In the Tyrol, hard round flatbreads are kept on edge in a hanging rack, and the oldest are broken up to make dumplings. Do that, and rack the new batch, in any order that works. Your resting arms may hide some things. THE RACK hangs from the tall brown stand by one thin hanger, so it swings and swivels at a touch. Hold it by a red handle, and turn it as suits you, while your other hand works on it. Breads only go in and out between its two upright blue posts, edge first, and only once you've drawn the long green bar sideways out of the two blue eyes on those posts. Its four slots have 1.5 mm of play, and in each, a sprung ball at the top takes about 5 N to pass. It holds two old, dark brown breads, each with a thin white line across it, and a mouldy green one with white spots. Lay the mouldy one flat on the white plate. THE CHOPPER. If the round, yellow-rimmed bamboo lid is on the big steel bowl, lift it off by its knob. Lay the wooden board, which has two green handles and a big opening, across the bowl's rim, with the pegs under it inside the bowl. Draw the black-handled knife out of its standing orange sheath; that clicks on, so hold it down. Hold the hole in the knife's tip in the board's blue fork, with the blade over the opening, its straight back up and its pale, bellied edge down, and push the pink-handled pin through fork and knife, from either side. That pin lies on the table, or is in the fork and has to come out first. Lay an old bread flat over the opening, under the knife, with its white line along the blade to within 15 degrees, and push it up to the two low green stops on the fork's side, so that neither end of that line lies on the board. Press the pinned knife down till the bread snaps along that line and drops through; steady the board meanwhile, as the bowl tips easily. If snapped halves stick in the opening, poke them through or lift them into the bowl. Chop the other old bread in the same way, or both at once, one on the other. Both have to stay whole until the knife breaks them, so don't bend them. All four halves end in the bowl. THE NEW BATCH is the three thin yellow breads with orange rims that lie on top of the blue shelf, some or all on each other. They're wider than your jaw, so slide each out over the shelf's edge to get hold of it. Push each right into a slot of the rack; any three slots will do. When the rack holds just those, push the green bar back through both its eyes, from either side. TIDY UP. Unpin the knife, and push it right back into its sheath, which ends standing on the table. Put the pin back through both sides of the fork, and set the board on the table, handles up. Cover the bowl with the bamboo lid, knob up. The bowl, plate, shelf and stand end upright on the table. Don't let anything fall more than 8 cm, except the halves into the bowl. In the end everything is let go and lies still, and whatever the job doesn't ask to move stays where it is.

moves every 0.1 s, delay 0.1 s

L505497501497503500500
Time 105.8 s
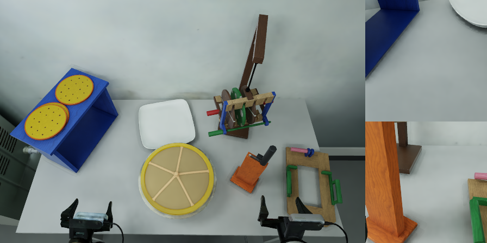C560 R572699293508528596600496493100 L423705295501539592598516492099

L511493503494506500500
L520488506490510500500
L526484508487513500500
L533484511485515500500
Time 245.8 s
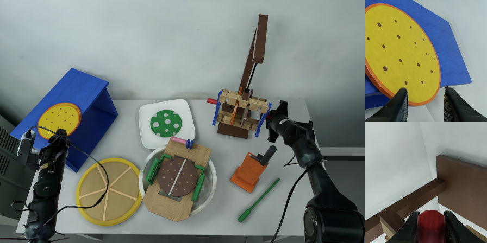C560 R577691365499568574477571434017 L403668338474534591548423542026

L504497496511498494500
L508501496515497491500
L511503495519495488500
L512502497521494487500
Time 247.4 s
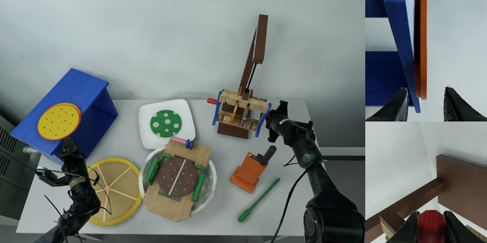C560 R577691365499568574477571434017 L406677338460502592500400502026

L505498502
L505498502
L505498502
L504498501
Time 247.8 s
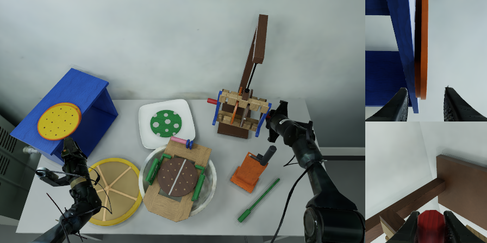C560 R577691365499568574477571434017 L406677339460501592500400501026

L503498501
L502499501
L501499501
hold
hold
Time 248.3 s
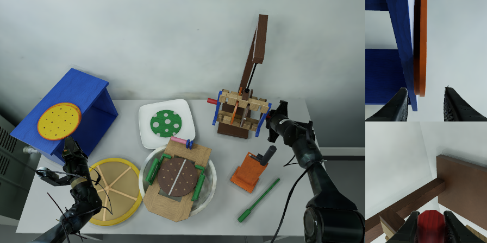C560 R577691365499568574477571434017 L407677339461500592500400500026

hold
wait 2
L500496501497501503500
L500493501494503506500
L501487502489505510500
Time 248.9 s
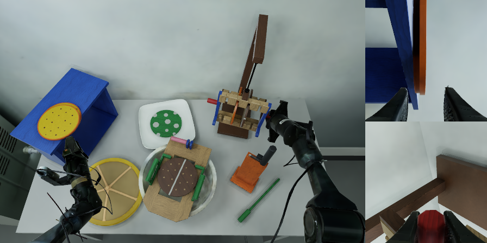C560 R577691365499568574477571434017 L407676339463502593504400504026

L501483502486507512500
L501481503483508514500
L500483502482509516500
L500483502482510516500
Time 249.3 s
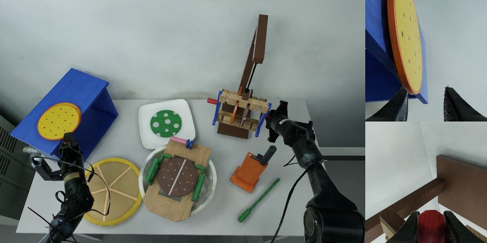C560 R577691365499568574477571434017 L407671340469513594519404520026

L500484502482510516500
L499484502482511516500
L498484503483512515500
L496485504484512515540
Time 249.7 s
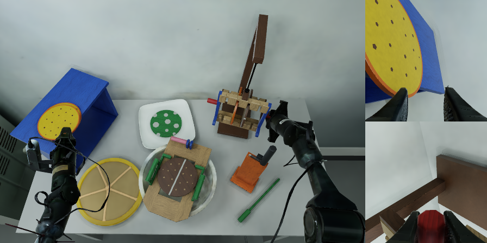C560 R577691365499568574477571434017 L406667342476525594536413533026

L496486504483510516540
L497491502488507510529
L497497500494506505509
L495499502493508506500
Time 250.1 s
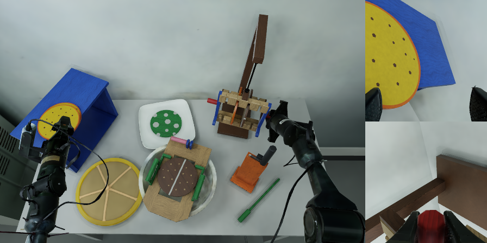C560 R577691365499568574477571434017 L405663343480534592551424540069

L492496506491511509500
L491492510489516513500
L492490513489519515500
L492492513490519514500
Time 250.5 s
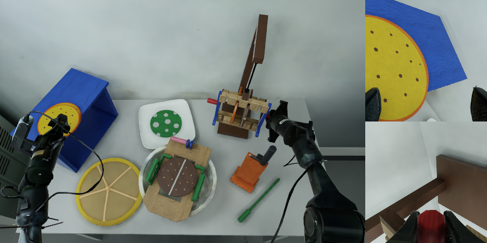C560 R577691365499568574477571434017 L401662346486542590566436540069

L491494512491519513500
L490496512492520513500
L490496512493521513500
L490497513494522513500
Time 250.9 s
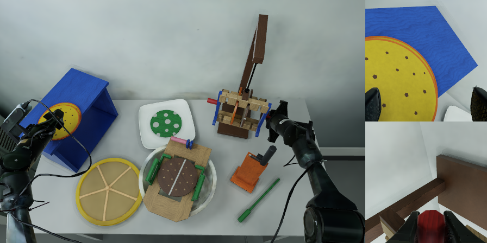C560 R577691365499568574477571434017 L396661350497549587582451531069

L489497513496522512500
L489498512497522511500
L489499512498522511500
L489500511498523511500
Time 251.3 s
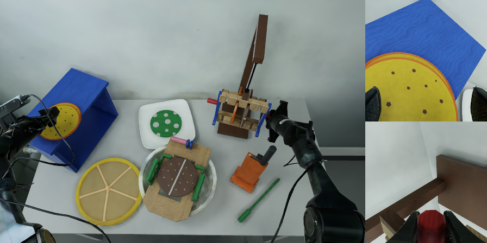C560 R577691365499568574477571434017 L390662355509554584593465513069

L489500511499523511500
L490502511500522510500
L493502509500520509500
L495502507501517507500
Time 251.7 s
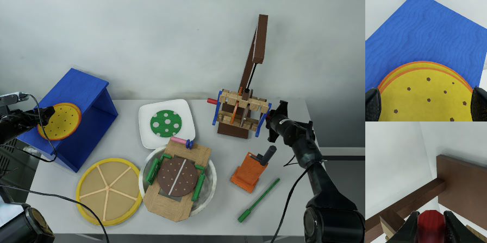C560 R577691365499568574477571434017 L384664359520558579597477492069

L498501505501514504500
L500501504501511503500
L501501504501509502500
L501501503501508502500
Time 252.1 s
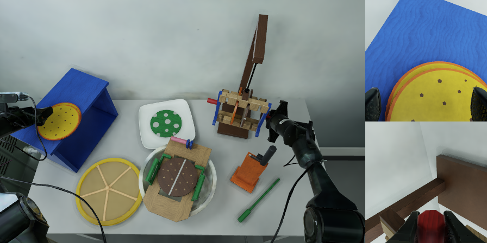C560 R577691365499568574477571434017 L382666362526559577597483481069

L501501503501508502500
L501501502501508502500
L502499501501506501500
L503497499501504500500
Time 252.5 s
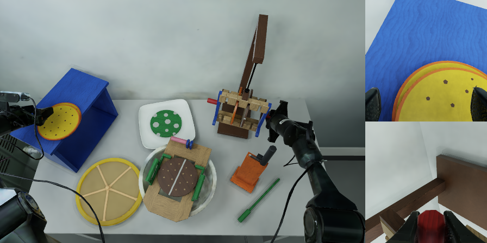C560 R577691365499568574477571434017 L381668363529559575596486474069

L503495498
L503495498
L503495498
L504496498
